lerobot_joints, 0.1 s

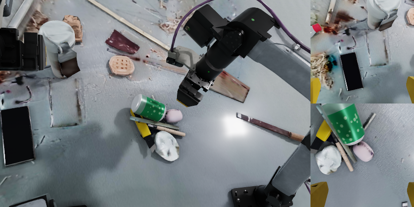R joints 39 110 108 -82 -2 -14, 291 -63 180, 6 10 -99, 81 -59 -1, 85. L joints 12 77 98 -83 7 11, 276 351 308, 48 -1 -88, 0 -100 2, 93. Camera -26 197 697, 44 -26 -86, -12 -97 23
{"right_j1.pos": 39.4, "right_j2.pos": 110.0, "right_j3.pos": 108.2, "right_j4.pos": -81.9, "right_j5.pos": -2.2, "right_j6.pos": -14.2, "right_grip.pos": 91, "left_j1.pos": 12.4, "left_j2.pos": 76.5, "left_j3.pos": 97.7, "left_j4.pos": -82.9, "left_j5.pos": 6.9, "left_j6.pos": 10.6, "left_grip.pos": 100}

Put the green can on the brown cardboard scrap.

{"right_j1.pos": 46.1, "right_j2.pos": 121.0, "right_j3.pos": 118.3, "right_j4.pos": -80.8, "right_j5.pos": -0.3, "right_j6.pos": -22.3, "right_grip.pos": 90, "left_j1.pos": 12.4, "left_j2.pos": 76.5, "left_j3.pos": 97.7, "left_j4.pos": -82.9, "left_j5.pos": 6.9, "left_j6.pos": 10.6, "left_grip.pos": 100}
